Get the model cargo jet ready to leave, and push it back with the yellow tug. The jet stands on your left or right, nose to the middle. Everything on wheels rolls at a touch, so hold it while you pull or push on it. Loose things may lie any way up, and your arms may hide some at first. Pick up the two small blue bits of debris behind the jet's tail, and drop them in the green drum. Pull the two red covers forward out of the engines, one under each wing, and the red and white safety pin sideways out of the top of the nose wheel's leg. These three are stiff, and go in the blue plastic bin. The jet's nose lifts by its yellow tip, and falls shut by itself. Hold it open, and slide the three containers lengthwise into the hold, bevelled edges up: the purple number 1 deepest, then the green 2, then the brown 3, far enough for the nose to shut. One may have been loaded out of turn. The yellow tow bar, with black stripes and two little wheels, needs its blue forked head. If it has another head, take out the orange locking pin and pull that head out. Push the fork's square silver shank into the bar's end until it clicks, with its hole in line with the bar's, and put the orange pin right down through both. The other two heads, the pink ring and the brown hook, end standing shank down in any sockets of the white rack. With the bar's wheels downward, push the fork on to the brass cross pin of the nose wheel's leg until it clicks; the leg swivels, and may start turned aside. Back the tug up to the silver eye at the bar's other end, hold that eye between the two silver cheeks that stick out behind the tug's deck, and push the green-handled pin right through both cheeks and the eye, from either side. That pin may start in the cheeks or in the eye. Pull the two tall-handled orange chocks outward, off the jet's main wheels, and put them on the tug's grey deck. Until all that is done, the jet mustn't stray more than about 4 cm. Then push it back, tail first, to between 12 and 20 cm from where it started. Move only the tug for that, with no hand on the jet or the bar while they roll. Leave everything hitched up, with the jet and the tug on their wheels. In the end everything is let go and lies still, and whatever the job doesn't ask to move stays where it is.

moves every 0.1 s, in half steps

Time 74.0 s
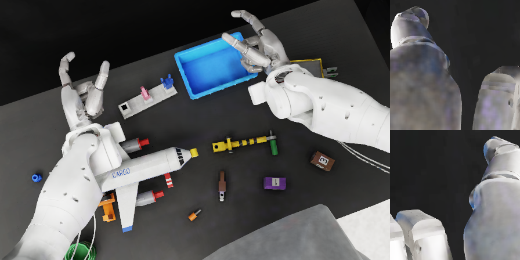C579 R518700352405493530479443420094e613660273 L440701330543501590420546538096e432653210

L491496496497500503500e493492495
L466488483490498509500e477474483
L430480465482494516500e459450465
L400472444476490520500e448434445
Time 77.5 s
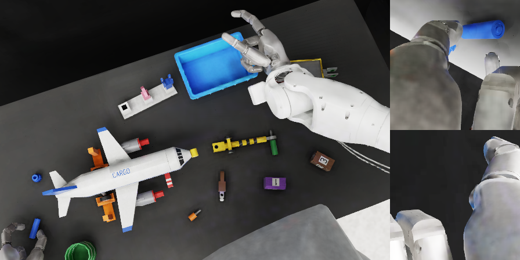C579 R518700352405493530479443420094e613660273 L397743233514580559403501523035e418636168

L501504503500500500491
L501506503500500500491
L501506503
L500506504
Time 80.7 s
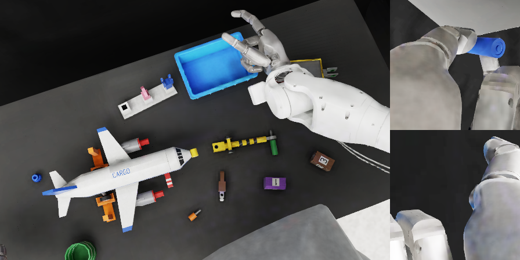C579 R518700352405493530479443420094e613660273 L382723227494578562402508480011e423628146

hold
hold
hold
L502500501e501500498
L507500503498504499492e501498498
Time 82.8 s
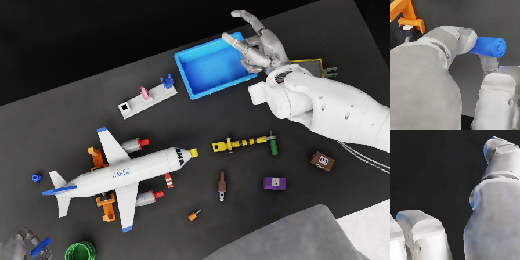C579 R518700352405493530479443420094e613660273 L414719227519598496417518553011e423615148

L519494476470534515492e496482515
L514492478471532516492e496482515
L511490479473532517492e495484517
L508488482475530518492e495486517
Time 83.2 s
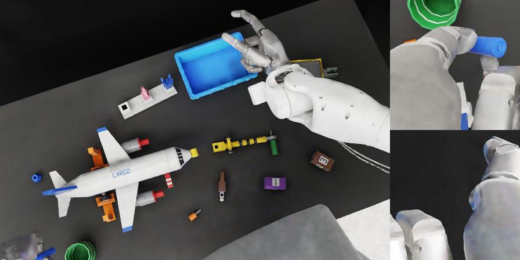C579 R518700352405493530479443420094e613660273 L417717223503596473430521568011e422612151

L504488486477528518492e495488517
L503488488479526517492e495492517
L502488490482522516492e496492515
L500488496485520515492e496494515
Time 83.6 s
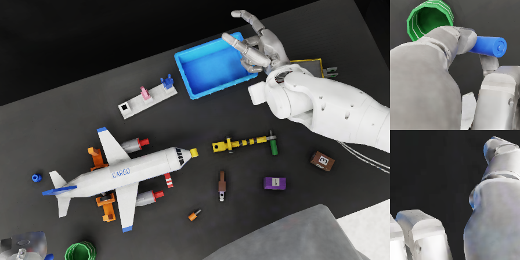C579 R518700352405493530479443420094e613660273 L417713221484590460441523577010e421610155

L499490497488516512492e496496514
L501492498492512509492e498498510
L501494498492510508492e499498508
L500496500496506505492e498500506
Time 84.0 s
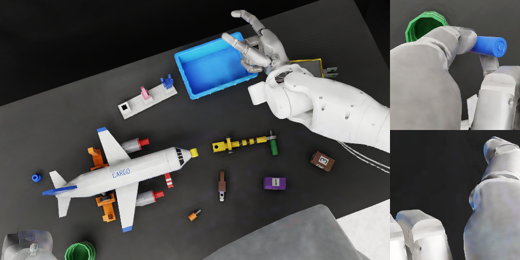C579 R518700352405493530479443420094e613660273 L417712221474586457446524581010e420609157

Le499500502
hold
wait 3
L502504501499502502492e499504502
L513514501499510502492e496518500
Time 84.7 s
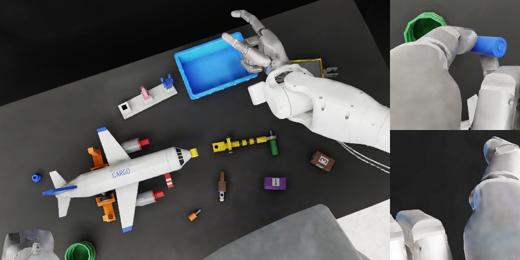C579 R518700352405493530479443420094e613660273 L417712221471586457448524582010e420611157

L525528502497518503492e494536499
L535536504498522506492e494552499
L542542499499524506492e497562492
L541540500501524509492e502566486
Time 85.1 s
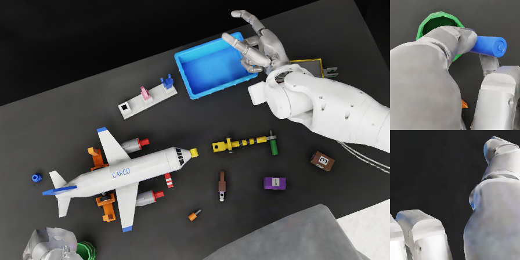C579 R518700352405493530479443420094e613660273 L424720222459583463462522590010e419621156

L538536499502520510492e506568481
L532528496504516511492e513560475
L521516496505512513492e518556469
L520522474502508512492e522548464
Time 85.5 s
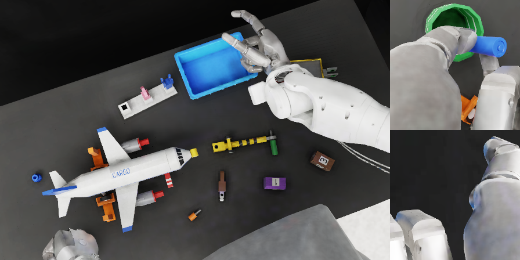C579 R518700352405493530479443420094e613660273 L430724222447580471471515595010e422633151

L513514480501502509492e518532473
L507506490499500506492e511518485
Le504506495
hold
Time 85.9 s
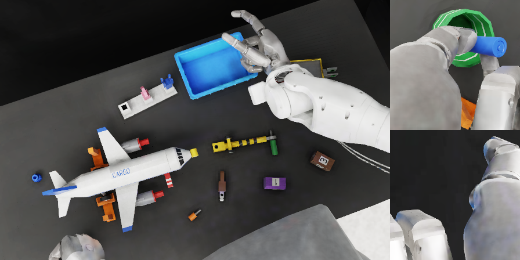C579 R518700352405493530479443420094e613660273 L431726220444578472471514595010e424637148

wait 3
L500508500
L500514500
L500516500
L500512500e497500507
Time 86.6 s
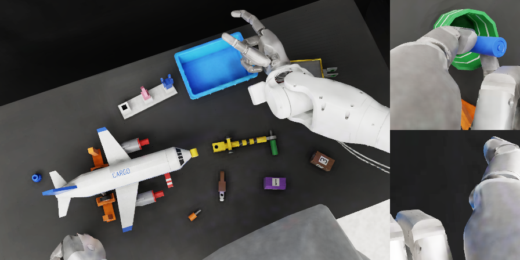C579 R518700352405493530479443420094e613660273 L431728219444578471471514595010e425640147

L500504500501500498523e493492510
L496496505502500501523
L501502498500500500515
hold
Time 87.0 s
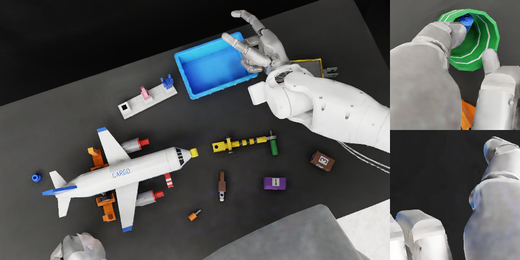C579 R518700352405493530479443420094e613660273 L431729220444578472471513595028e424639148

hold
hold
hold
L500488500
L500476500
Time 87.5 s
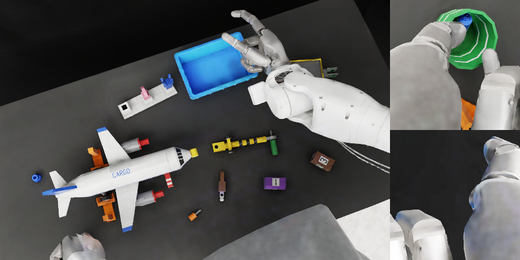C579 R518700352405493530479443420094e613660273 L431727220444578472471513595028e423637149

L500478500
L500478500
L500476500
L501486498
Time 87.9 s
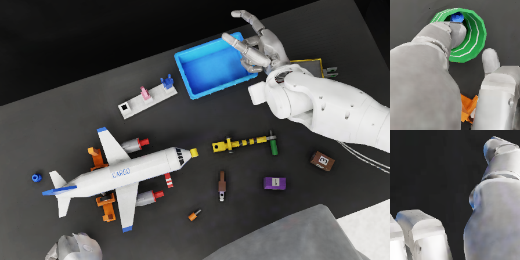C579 R518700352405493530479443420094e613660273 L431722220444578472471513595028e421630152

L502500494
hold
hold
hold
L480496515504492500500e503510493
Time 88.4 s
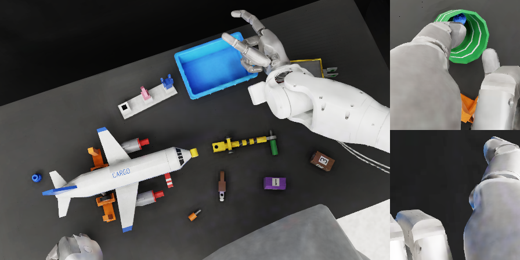C579 R518700352405493530479443420094e613660273 L430722220444578472470513595028e422632151

L427484547514468497500e515540476
L379470574525442487500e529576467
L365458581539428471500e542604474
L381454573545428456500e547612492
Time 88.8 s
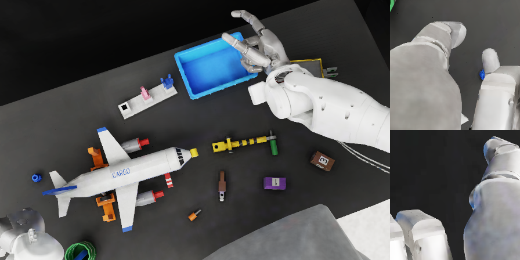C579 R518700352405493530479443420094e613660273 L405714235471591471432502574028e427646146

L417464556542442453500e541600511
L458478536529466467500e528564516
L488494512512488488500e512524507
hold
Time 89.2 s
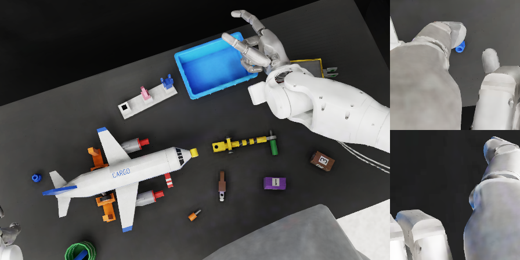C579 R518700352405493530479443420094e613660273 L396710241494599484419505558028e432659148

hold
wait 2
L504508506502500496500e498500504
L508526521507502490500e497504512
L511546540514502482500e496508520
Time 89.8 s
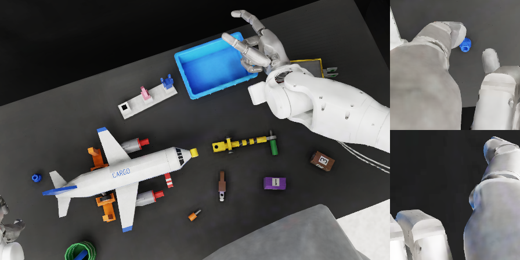C579 R518700352405493530479443420094e613660273 L397715245500599488419507559028e432659150

L516562553521502476500e493510527
L513568560526502476500e492510534
L507566560527500477500e490508537
L499560558528500481500e489506541
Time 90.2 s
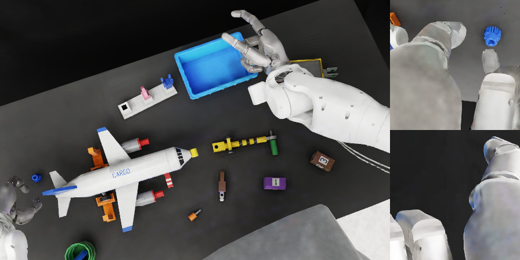C579 R518700352405493530479443420094e613660273 L400730257517598507421510561028e430661157

L489550550526500490500e489504541
L480536541525500493500e490500537
L474526530520500498500e491500531
L475514522514500502500e494498524
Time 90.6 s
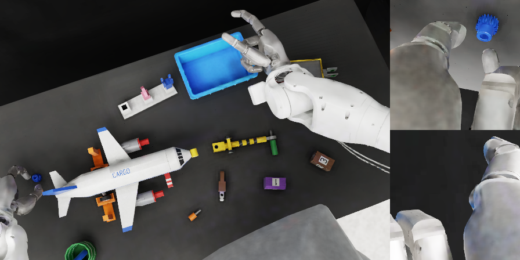C579 R518700352405493530479443420094e613660273 L395738264521595523421502562028e428661164

L486506513508500501500e496498514
L493502506e498500506
hold
hold
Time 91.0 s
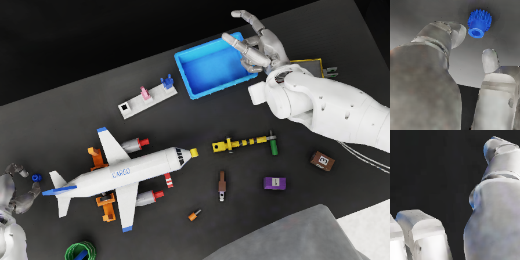C579 R518700352405493530479443420094e613660273 L394739265521594526421500562028e428661166

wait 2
L502506501
L501510503
L501512503
L501510503
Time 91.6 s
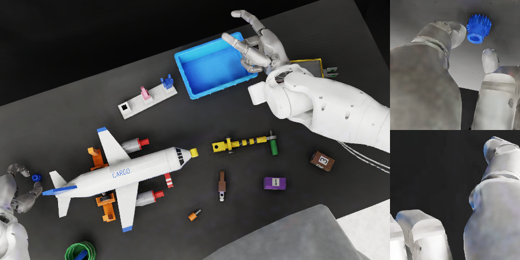C579 R518700352405493530479443420094e613660273 L394741266521594526421500562028e429663167

L501510503
L501508503
L501508503
L502506501
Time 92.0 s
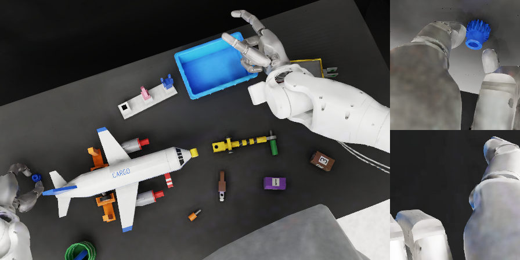C579 R518700352405493530479443420094e613660273 L394743266521594526421500562028e429664168

L502504501
L500506500
L499506502
L501506503
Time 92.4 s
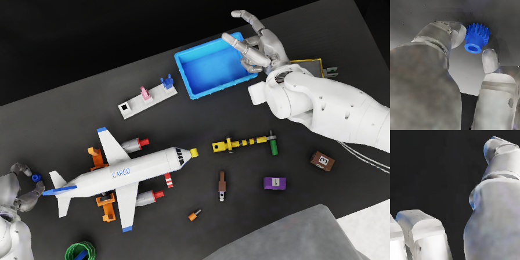C579 R518700352405493530479443420094e613660273 L394744266521594526421500562028e430664169

L502508501
L502508501
L501506503
L499506502
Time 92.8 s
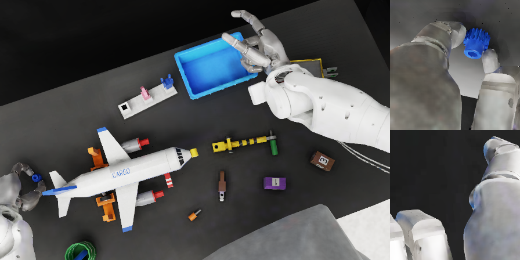C579 R518700352405493530479443420094e613660273 L394746267521594526421500562028e430665170

L499506502502500501500
L502506501
L502504501500500500470
L500500500500500500470
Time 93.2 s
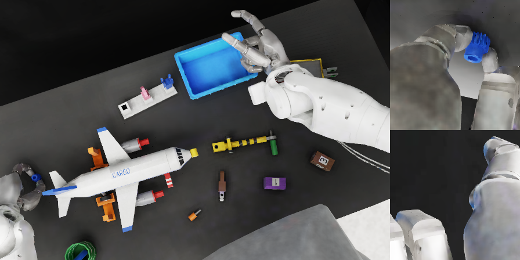C579 R518700352405493530479443420094e613660273 L394746267520594527421500562018e430666170

L500500500500500500485
L501500498500500500485
L500500500500500500485
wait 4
L501490483497504492490e498494488
L502470455489510480490e494486469
L502464451489510480490e492482468
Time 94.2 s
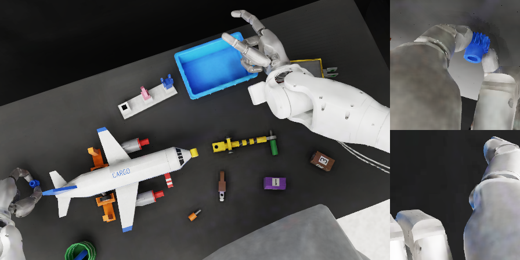C579 R518700352405493530479443420094e613660273 L395742262530593521425510565018e430664167

L500482476495504491490e496490483
L501498494
hold
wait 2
L505500498501502498490e501502498
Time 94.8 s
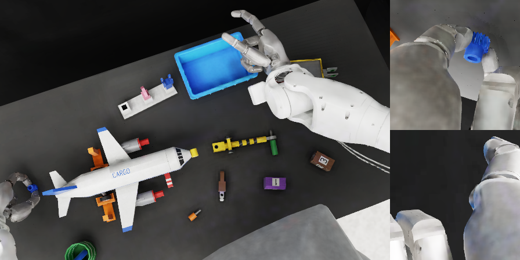C579 R518700352405493530479443420094e613660273 L395741260533592520426512566018e430664165

L519494495501504492490e506506492
L536488492503508484490e512512483
L548480484502510479490e517516477
L551472472502510475490e522516468
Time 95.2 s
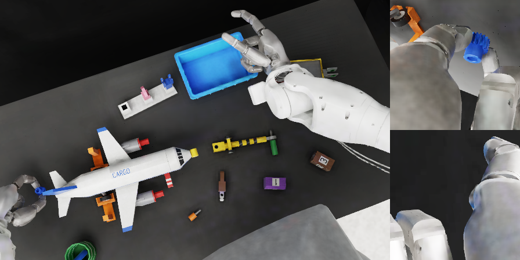C579 R518700352405493530479443420094e613660273 L403736257546587519432520571017e433666161

L550464460503510473490e526516461
L543456451504510476490e530514456
L532452442503508477490e531510454
L523452436502506479490e528506455
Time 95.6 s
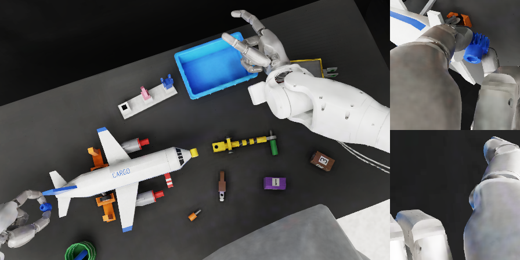C579 R518700352405493530479443420094e613660273 L411726246562576518442529576017e439668152

L517452435501504483490e527502457
L510458441499502487490e524500465
L506468455500502489490e518500473
L503482473501502494490e511498485
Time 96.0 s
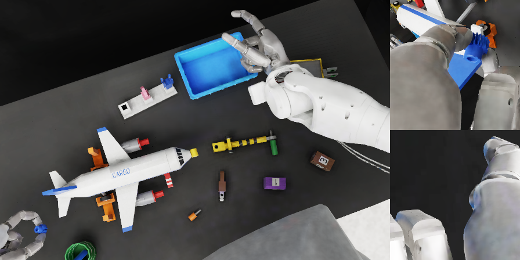C579 R518700352405493530479443420094e613660273 L412717235569570517446534577017e443668145

L502494490e503500493
hold
hold
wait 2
L523518482496500498490e520510489
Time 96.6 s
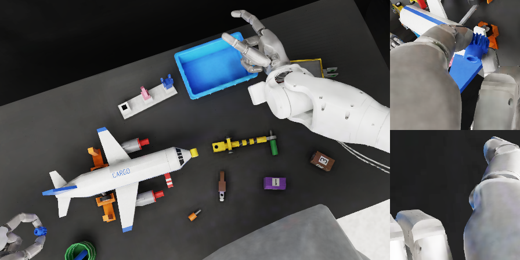C579 R518700352405493530479443420094e613660273 L414717234569570517446535577017e445669143

L571552441485502496490e563526464
L600568410477500492490e594530449
L578548425483498495490e580518456
L532520466493498497490e535504480
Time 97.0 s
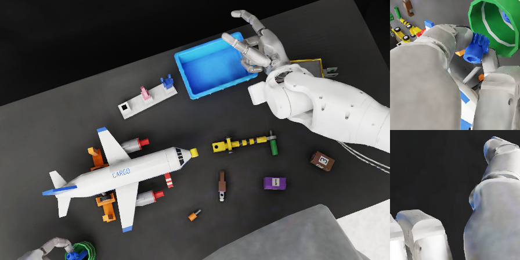C579 R518700352405493530479443420094e613660273 L429728220572569508448546572017e459673135

L507504494
hold
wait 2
L500500500500500500523
L500500500500500500523
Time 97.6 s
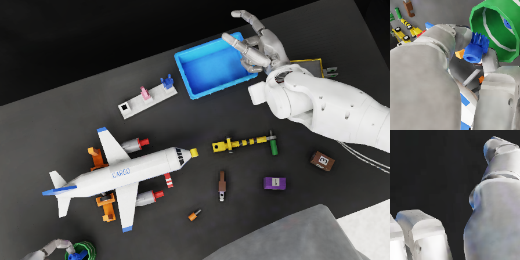C579 R518700352405493530479443420094e613660273 L429728219572569508448546572025e459673135

L500500500500500500517
hold
hold
hold
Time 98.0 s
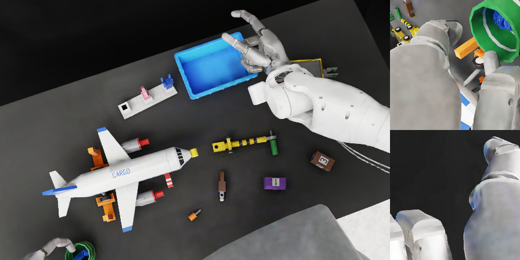C579 R518700352405493530479443420094e613660273 L429728219572569508448546572035e460673135

hold
L500488500
L500476500
L500474500
L500486500e477470483
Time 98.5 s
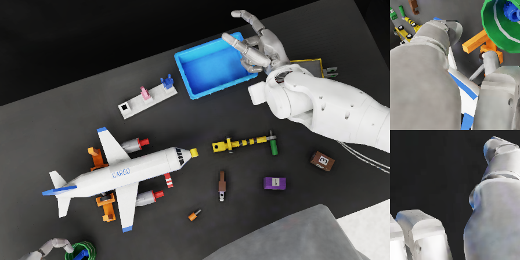C579 R518700352405493530479443420094e613660273 L429723220572569509448546572035e459672134

Le477472483
hold
hold
hold
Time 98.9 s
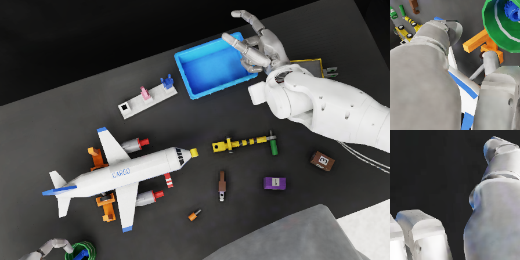C579 R518700352405493530479443420094e613660273 L429723220572569508448546572035e457669132

L500500500499500502536
L500500500499500502536
L498500499500500500516
hold
